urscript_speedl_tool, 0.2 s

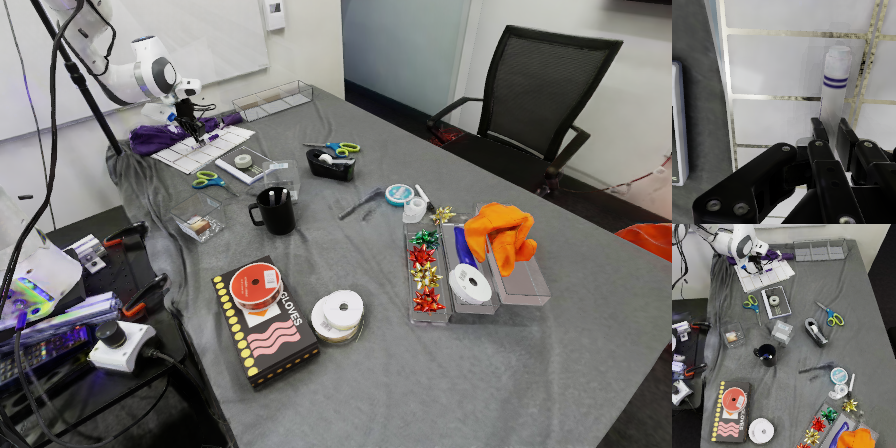R -514 567 1076, 10 99 11, -82 2 58, 14. Camera 607, -4 68 73, 100 6 0

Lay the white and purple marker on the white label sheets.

speedl(in_tool([0.004, -0.001, 0.024, 0.00, 0.00, 0.00]), a=5)
rq_move(255)
